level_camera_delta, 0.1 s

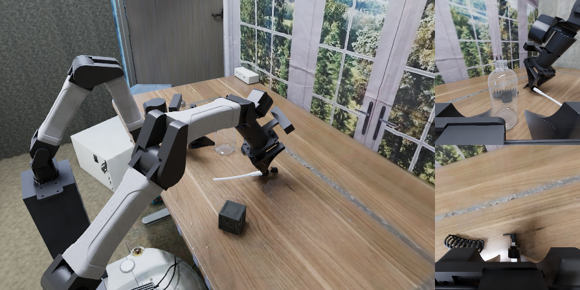R 131 561 713, 53 81 24, 28 10 -95, 45. L -16 546 848, 100 -5 -8, -7 4 -100, 74. Camera 603, 0 56 83, 100 0 0

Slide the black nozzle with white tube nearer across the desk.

R506518497496499501499 L516519505496495506500
